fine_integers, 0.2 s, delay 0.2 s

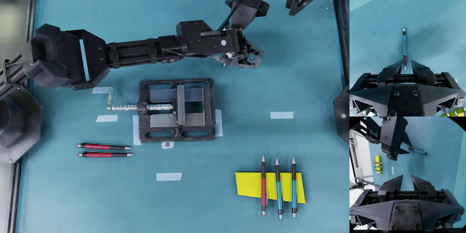R 239 -248 146, -48 34 -81, 86 0 -52, 27. L 178 -122 25, 31 -17 -94, -40 -91 3, 27. Camera -156 1 782, 22 3 -98, -1 -100 -4
23854,-24846,14644,-18645,-16898,1793,2659,17793,-12225,2536,29272,-6092,5222,2657

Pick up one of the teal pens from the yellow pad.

23850,-24833,14650,-18642,-16892,1788,2700,18040,-11620,-69,29587,-6087,5118,2667
